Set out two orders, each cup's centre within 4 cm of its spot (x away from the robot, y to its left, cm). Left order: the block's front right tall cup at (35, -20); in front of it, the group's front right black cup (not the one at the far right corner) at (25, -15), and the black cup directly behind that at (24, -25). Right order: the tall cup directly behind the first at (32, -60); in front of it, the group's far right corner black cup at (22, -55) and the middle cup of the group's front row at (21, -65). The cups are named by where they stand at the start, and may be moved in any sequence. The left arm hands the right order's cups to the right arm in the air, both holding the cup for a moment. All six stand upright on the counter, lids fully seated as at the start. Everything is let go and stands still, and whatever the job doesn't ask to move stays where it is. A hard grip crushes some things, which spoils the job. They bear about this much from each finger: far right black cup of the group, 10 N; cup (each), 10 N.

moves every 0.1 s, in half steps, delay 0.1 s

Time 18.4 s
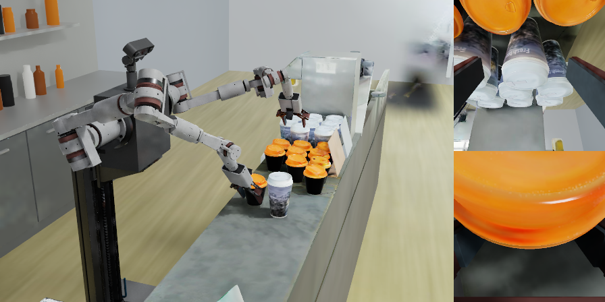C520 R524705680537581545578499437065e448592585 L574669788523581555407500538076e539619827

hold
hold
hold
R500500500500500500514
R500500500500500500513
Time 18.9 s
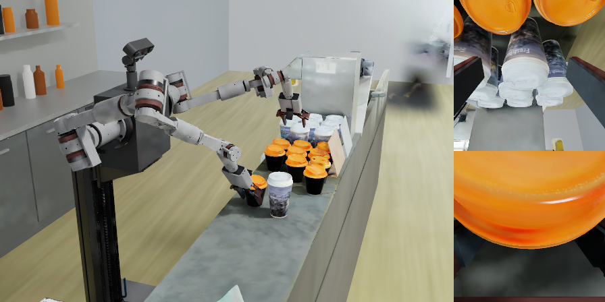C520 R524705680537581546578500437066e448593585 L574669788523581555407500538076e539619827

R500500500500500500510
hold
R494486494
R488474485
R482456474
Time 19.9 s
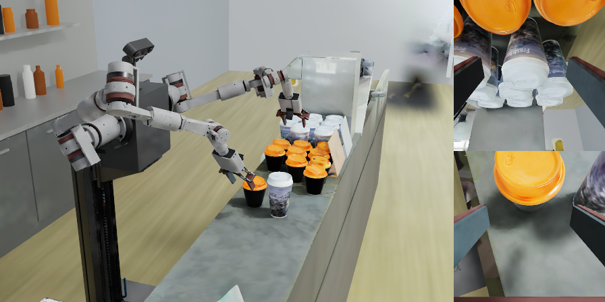C520 R516682670537581545578500437077e434584578 L574669788523581555407500538076e539619827

R548452568503508497500
R568480601504512494500
R572502617502510495500
R574510618502510495500
R575514620503512497500
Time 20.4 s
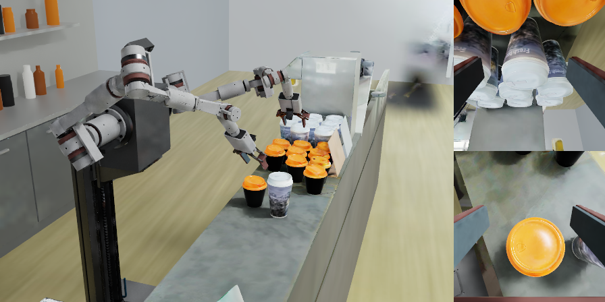C520 R531675691544578545571500430077e442578595 L574669788523581555407500538076e539619827

R575516620503512497500
R573514614502510495500
R566514608502510495500
R547510577501508497500
R525508546
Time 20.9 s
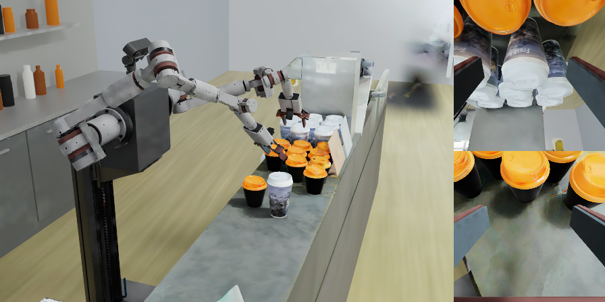C520 R550678720552574542563500422077e457578625 L574669788523581555407500538076e539619827

R514504521e512514515
R503502508
hold
hold
hold
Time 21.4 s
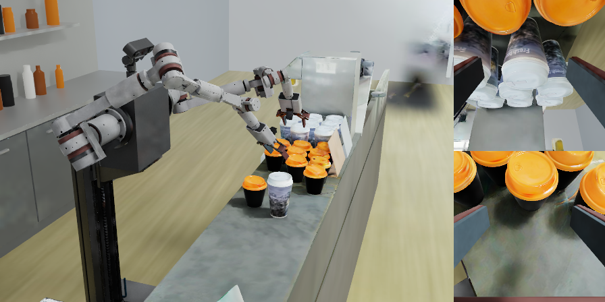C520 R553679725552575541562500422077e460580632 L574669788523581555407500538076e539620828

R506512504499504498500 L503512508
R512524509 L505524515500504500500
R522548520500504500500e523530534 L509546531
R534566528500510500500 L513562542500504500500
R534568530498508501500 L515564541
R533564526e536564530 L514560540
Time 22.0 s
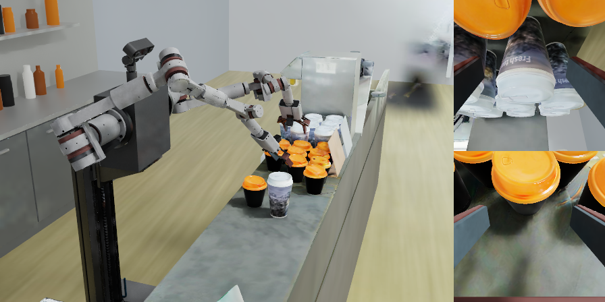C520 R559689729555574538557500418077e464586640 L577679795525581554409501540076e539625835

R530552525e534566511 L512548534
R525542521 L509536526
R525536516 L507530521
R524538519 L507530519
R519532519500502500495e522556501 L507528519
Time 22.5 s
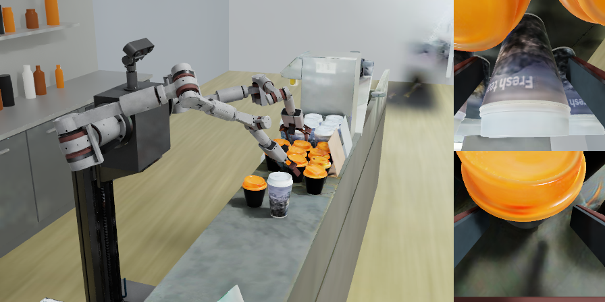C520 R568702735556574538556500417077e471600645 L580691803524581554409501540076e537632842

R516526514500502500495e519552493 L507528519
R508514510503500501495 L506524517
R503504501503500501495 L505522515
R500500500500500500495 L503512509500502500495
R500500500500500500495 L501504504500502500495
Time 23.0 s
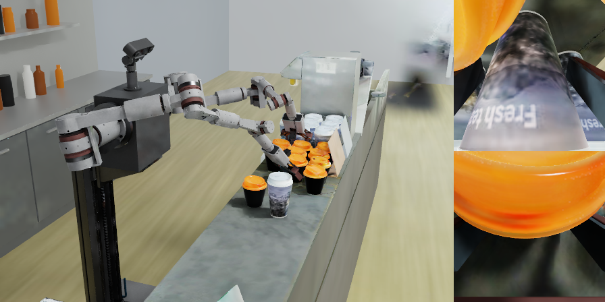C520 R569706737556574537556500417070e474608645 L582696806525581554409501541076e537634845

R500500500500500500495e505514490 L500500500500500500495
R500500500500500500495e505514490 L500500500501500502495
R501500502500500500495 L500500500500500500495
R500500500500500500495 L500500500500500500495
R499500498500500500507 L500500500500500500507
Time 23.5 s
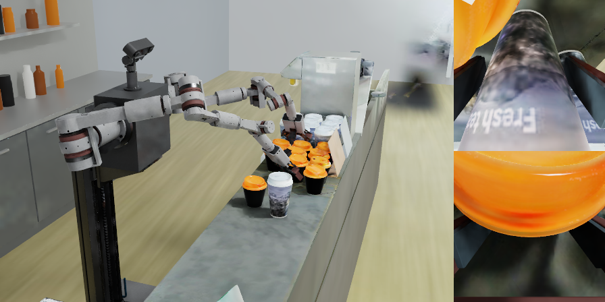C520 R570705737556574538556500417067e474609644 L582696807525581554409500541072e536635846

R494488496
R490474495
R469454486
R449444478e480442456
R460454478e484462457
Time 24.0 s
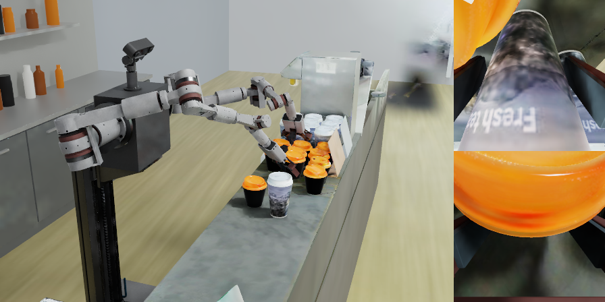C520 R564699735556574537556500417066e472603642 L582696807525581554409501541072e536635846

R472466487
R487484494
R497494499
hold
hold
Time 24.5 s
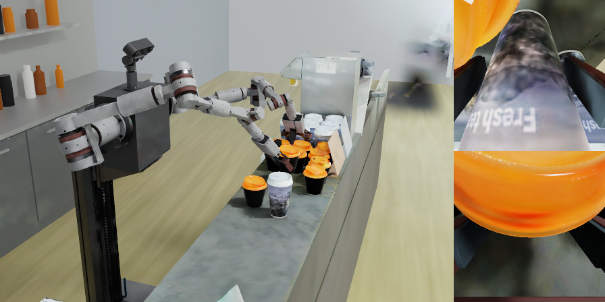C520 R559694732556574537556500417066e469596635 L582696807525581554409501541072e536635846

R490492489500496500500
R477484477500492500500
R452466449500486500500
R429452428500480500500
R421440411502476499500e452486354
R416436407502474499500e442500344
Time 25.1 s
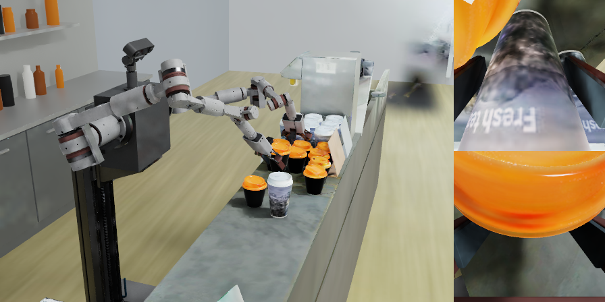C520 R547687720550575544567499426066e463592617 L582696807525581554409501541072e536634846

R421444399502480499500 L495488498
R425452391502482499500 L489474493
R435468379502488499500 L483458487
R447480370 L481448483
R452492366 L478434480
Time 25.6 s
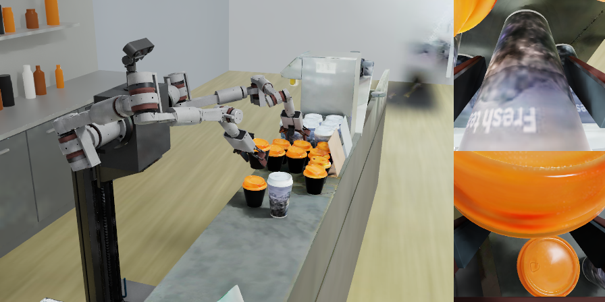C520 R527675692542574553579499438066e444595580 L579691807524580555409500540072e537632845

R457496362 L473424478
R460514372500498500500 L463408462500506500500
R468530382500496500500 L456398450500510500500
R478560421501490502500 L451422422499526498500
R490580455503484501500 L448452397497542499500
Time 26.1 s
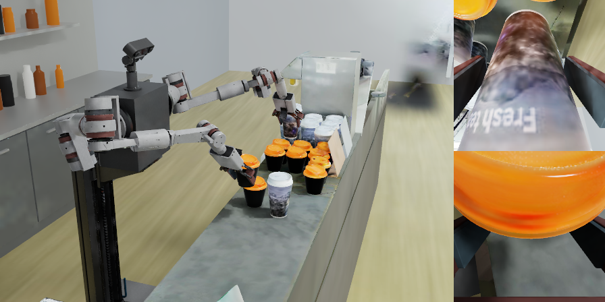C520 R516681658539574554582499442066e423608557 L568667794529580552413500549072e538621836

R498586477501484502500 L447478387500550500500
R502586487501486502500 L447494381500556500500
R501576491501486502500 L451500388500552500500
R500566494501488502500 L458500400499546498500
R501544497500494500500 L470500430499532498500
